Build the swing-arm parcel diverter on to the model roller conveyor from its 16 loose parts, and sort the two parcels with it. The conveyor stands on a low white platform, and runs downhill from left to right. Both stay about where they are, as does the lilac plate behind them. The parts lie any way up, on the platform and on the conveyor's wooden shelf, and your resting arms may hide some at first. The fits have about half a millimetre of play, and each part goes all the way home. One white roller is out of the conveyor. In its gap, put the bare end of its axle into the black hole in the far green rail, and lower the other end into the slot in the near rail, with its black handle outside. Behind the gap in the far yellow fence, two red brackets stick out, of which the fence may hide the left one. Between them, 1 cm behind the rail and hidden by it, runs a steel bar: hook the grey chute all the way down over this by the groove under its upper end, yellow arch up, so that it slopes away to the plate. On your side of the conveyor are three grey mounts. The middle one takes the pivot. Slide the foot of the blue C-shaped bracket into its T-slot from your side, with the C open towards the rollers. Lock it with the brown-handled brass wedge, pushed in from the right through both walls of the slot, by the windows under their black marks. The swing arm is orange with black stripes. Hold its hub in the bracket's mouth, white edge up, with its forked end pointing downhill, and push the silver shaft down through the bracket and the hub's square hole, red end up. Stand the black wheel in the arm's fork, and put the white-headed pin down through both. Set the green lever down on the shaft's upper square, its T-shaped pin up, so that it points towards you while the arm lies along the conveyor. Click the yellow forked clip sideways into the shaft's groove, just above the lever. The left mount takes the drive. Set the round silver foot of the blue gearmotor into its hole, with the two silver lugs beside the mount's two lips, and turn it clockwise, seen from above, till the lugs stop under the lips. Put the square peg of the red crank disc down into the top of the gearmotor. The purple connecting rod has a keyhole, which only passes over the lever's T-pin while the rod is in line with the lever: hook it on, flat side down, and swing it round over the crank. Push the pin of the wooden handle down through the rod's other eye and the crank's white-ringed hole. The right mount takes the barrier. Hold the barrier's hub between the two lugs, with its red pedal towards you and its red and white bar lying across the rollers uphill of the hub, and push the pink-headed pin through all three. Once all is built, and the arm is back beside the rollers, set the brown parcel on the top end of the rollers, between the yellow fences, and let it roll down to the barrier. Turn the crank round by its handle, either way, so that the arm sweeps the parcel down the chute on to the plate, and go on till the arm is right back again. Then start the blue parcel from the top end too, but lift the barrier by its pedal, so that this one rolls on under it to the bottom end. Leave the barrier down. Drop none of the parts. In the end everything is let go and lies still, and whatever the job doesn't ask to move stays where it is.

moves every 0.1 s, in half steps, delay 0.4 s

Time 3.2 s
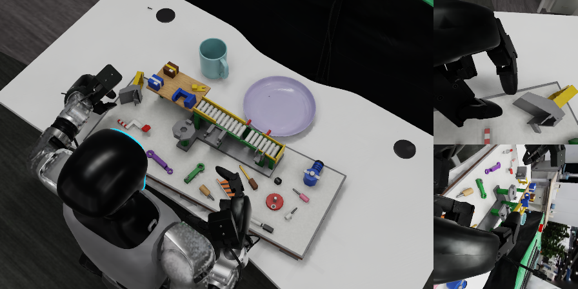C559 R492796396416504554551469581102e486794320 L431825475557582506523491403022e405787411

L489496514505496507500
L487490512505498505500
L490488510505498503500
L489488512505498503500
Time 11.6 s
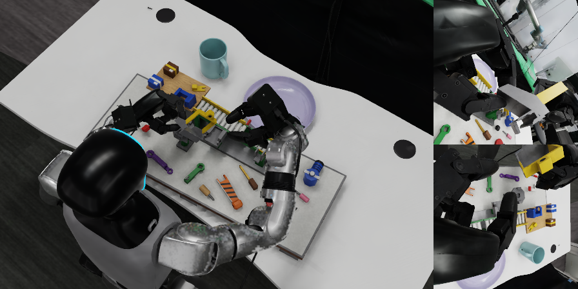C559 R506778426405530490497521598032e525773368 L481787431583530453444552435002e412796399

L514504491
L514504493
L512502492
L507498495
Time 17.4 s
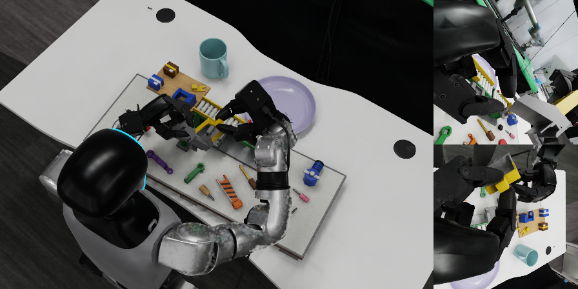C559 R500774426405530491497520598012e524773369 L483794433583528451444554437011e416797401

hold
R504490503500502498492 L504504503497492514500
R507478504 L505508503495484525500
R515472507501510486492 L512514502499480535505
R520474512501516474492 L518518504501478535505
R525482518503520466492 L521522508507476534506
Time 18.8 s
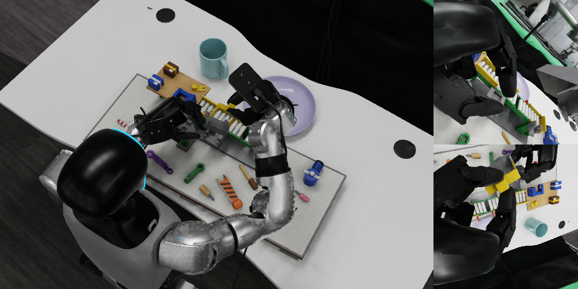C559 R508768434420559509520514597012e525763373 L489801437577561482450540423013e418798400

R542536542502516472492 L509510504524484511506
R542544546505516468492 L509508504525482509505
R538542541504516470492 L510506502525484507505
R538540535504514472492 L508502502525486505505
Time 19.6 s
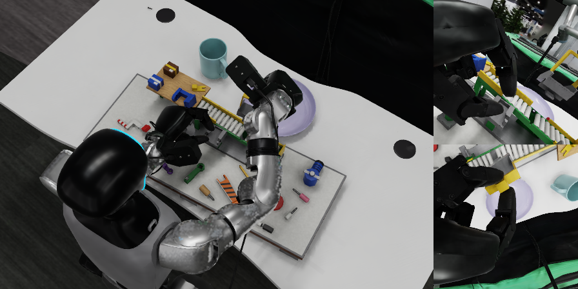C559 R520782449445580524542502591012e519763381 L493806439568571515461553425015e424799398

R516518512501502488492 L503498496508498502500
R511516508500500492492 L503498495
R509512506501500494492 L503498495
R507510506502500492492 L505498495
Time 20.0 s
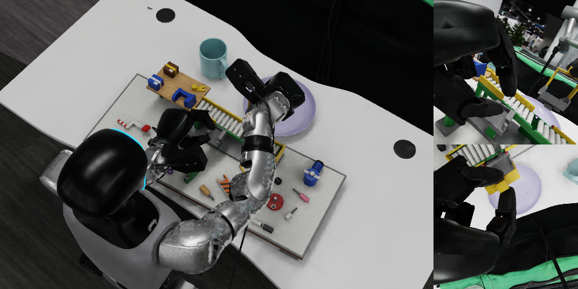C559 R524790453455585528547496588012e515764384 L493806440565571528465560428016e425800396

R505510507501498494492 L505496495
R507514506499498494492 L503498496
R507508504501500494492
R505498505501500494492
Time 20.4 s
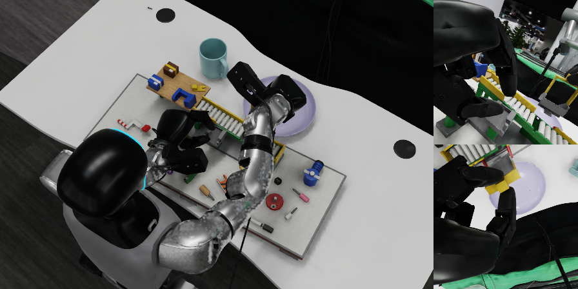C559 R525793454456585528548496588012e514765385 L494806440565570529465561429016e426800396

R503494505501498494492
R504496503501500494492
R502492502501498494492
R502492502501498494492
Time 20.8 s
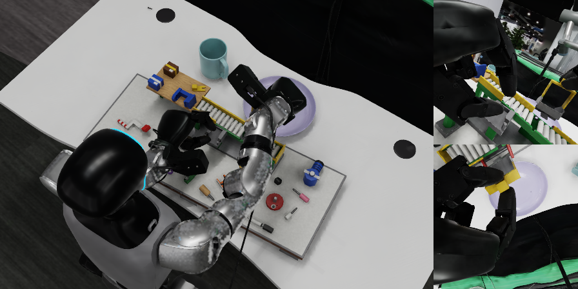C559 R525796455456585528548496588012e513765386 L494806439565570529465562429016e426800396

R504498501
R504498501
hold
hold
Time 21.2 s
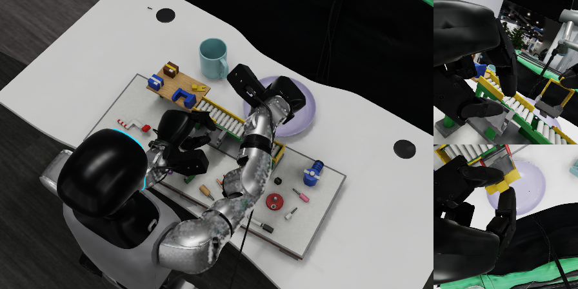C559 R525795455456586528547495588012e513764386 L494806439565570529465562430016e426800396

hold
hold
hold
hold
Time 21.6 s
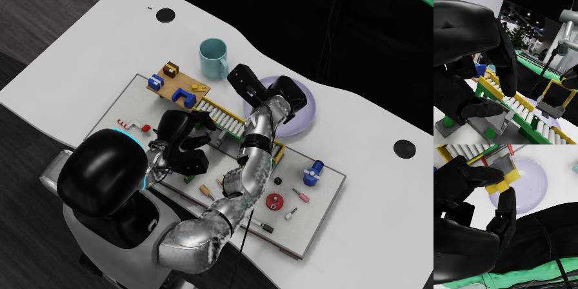C559 R526795455458586528547495588012e513765386 L494806439565570529465562430016e426800396

R500500500504504499492
R498500498507510497492
R498498498509512498492
R501498496509514498492
R503498496506510499492
R502498498502506500492
R502502498
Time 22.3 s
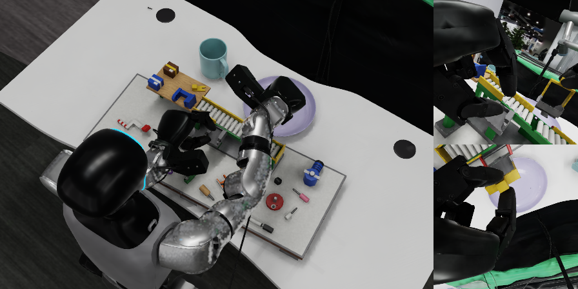C559 R525795455460586532550492586012e513766385 L494806439565570529465562430016e426800396

R503508496
R501510496
R499514496
R499512496
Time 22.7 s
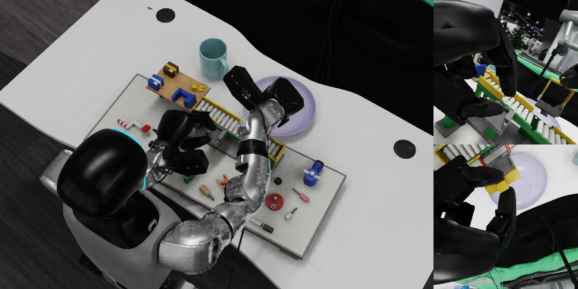C559 R526795454462586535554490584012e514768384 L494806439565570529465562430016e426800396

R499512496
R497512495
R499512496
R498508498
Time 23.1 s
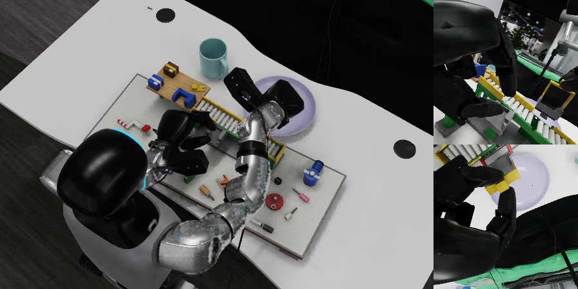C559 R526797454463586535554489584012e514769383 L494806439565570529465562430016e426800396

R500506498
hold
R500504498
R500504498
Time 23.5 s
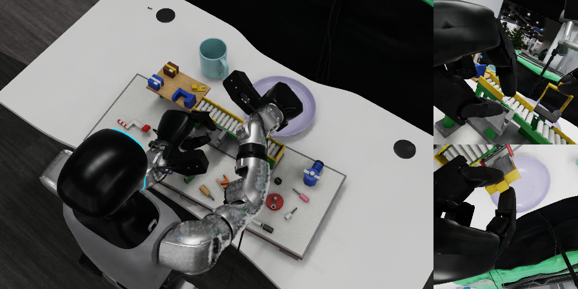C559 R525798454463586535554489584012e514770383 L494806439565570529465562430016e426800396

R500504498
hold
hold
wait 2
R498498500
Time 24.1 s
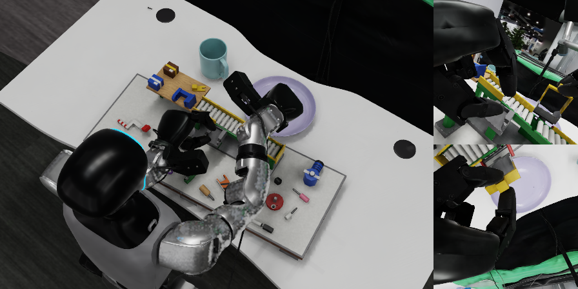C559 R525799453463586535554490583012e514770383 L494806439565570529465562430016e426800396

R498498502
R498502500
R500504498
R500506498
R500506500
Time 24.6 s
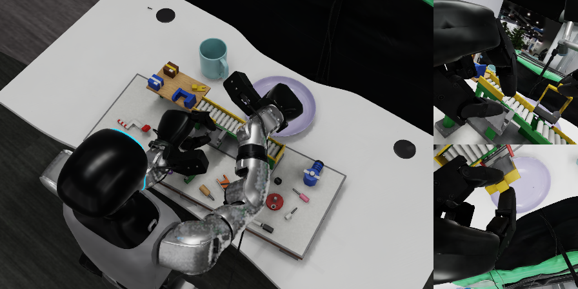C559 R525799454462586535554489584012e514770383 L494806439565570529465562430016e426800396

R500508500
R500510500
R498512500
R498514498
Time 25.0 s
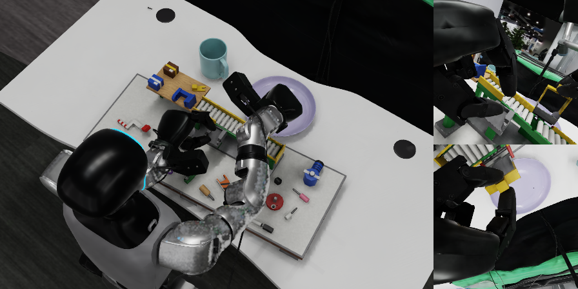C559 R525799453462586535554490583012e514771382 L494806439565570529465562430016e426800396

R498510500
R500504500
R500502500495500503492
R498502498491500506492
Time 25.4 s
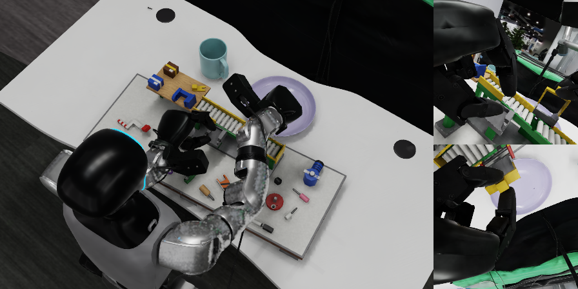C559 R525801453462586535554490583012e513771382 L494806439565570529465562430016e426800396

R499502496486500509492
R496502497483500511492
R496504497488500508492
R498506498493500505492
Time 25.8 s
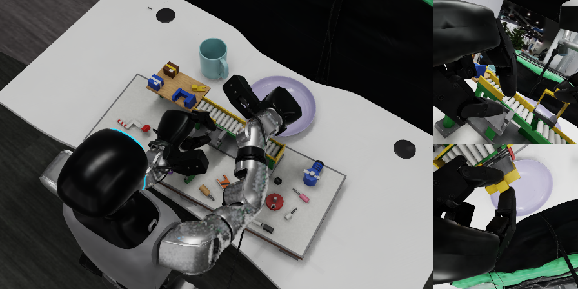C559 R525802453461586533554492584012e513771383 L494806439565570529465562430016e426800396

R496502497
hold
hold
hold
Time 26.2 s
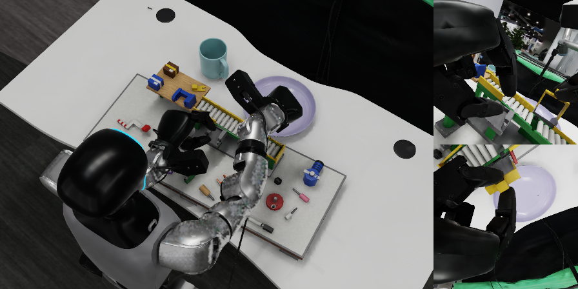C559 R525802453458586528555500584012e512768385 L494806439565570529465562430016e426800396

hold
hold
hold
R500504500
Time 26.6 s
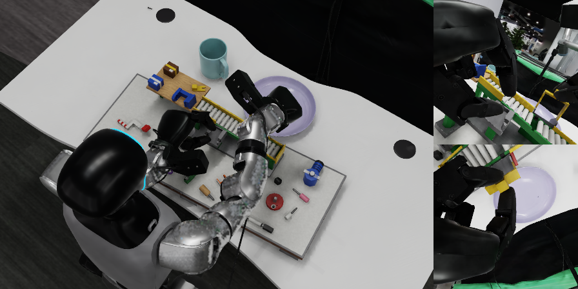C559 R524802453457586527555500584012e512768385 L494806439565570529465562430016e426800396

R500508500
R502512500
R500512502
R500512502
R500512502
R500506502
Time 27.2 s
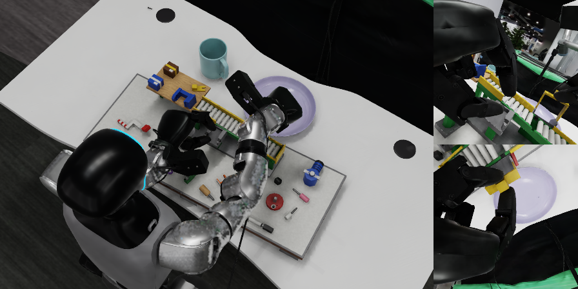C559 R524803452457586527555501584012e512768385 L494806439565570529465562430016e426800396

hold
hold
hold
hold
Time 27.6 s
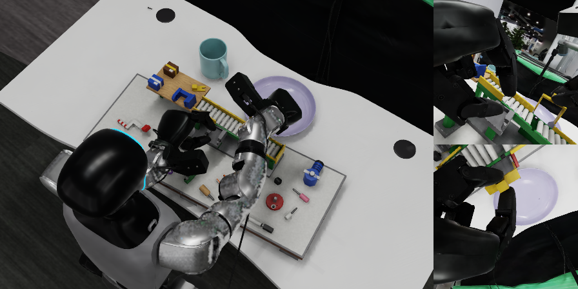C559 R525805453457586527554501584012e511768385 L494806439565570529465562430016e426800396

hold
hold
hold
hold
hold
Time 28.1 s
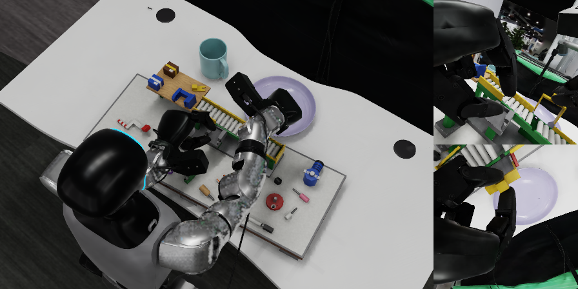C559 R525805453457586527555501584012e511768386 L494806439565570529465562430016e426800396

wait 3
R498502500500500502516
R500502498500500502516
R500502500500500502512
R504496501500500500508
R506494501502500498507
R504492503502500498506
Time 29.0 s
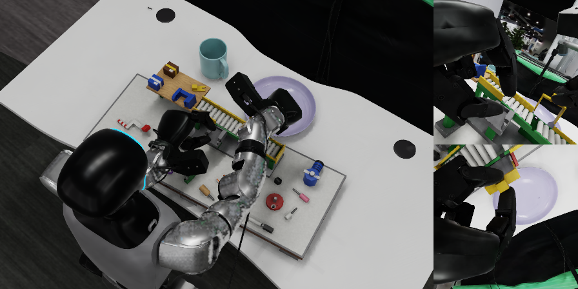C559 R524806453457586527555501584014e511768386 L494806439565570529465562430016e426800396

R502492502502500498505
R502498500500502500505
R502498502500500500505
R500498500500500500505
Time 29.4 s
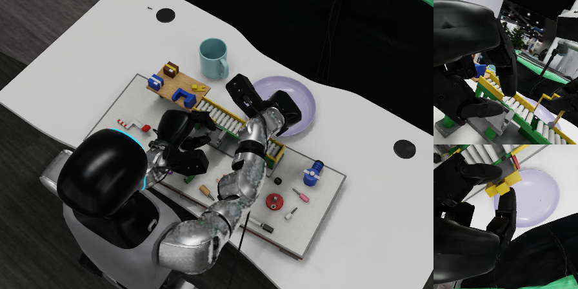C559 R524805452456586527554501584018e510768386 L494806439565570529465562430016e426800396

R500500500500500500505
hold
R500504498
R507498495 L492488511494498501500
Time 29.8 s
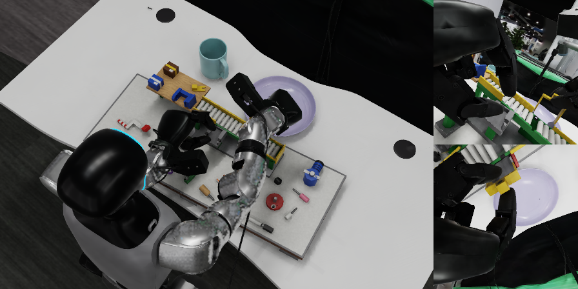C559 R525805453457586527555501584018e510768386 L494806439565570529465562430016e426800396

R512494490 L482478519488498499500
R524486485 L474470525484496499500
R531480478 L474466527482496496500
R524470464497498493500 L484476519488496498500
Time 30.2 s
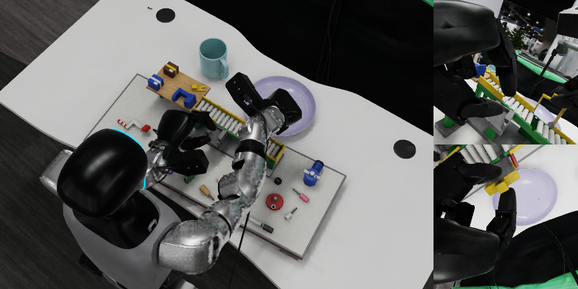C559 R525805453457586527555501584019e511768385 L494806439565570529465561429016e426800396

R508464453493496486500 L492488511494498499500
R492458441493496484505 L497500505
R481456437493496486500
R478460438494498489500
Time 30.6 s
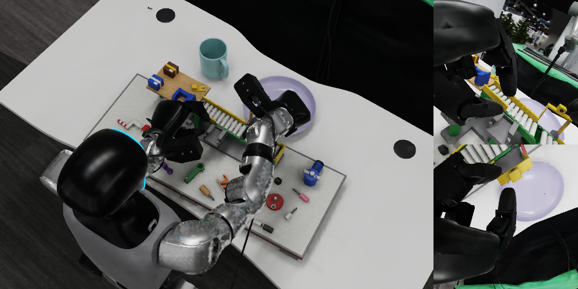C559 R531802448457586527556502583019e516769381 L490801443565572524467555423016e425799398

R477464436496498489505
R478470430496500489505
R476470428498500489500
R477476426498500489505
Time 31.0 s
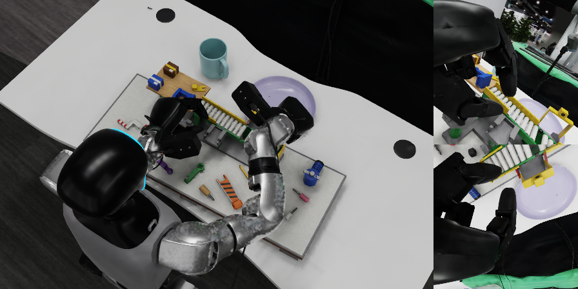C559 R529795437465591521553501585019e523770372 L490800443565572523467554423016e425799399

R477484424498500491505
R477490424496500491505
R479502424496500489505
R481512424496500489505
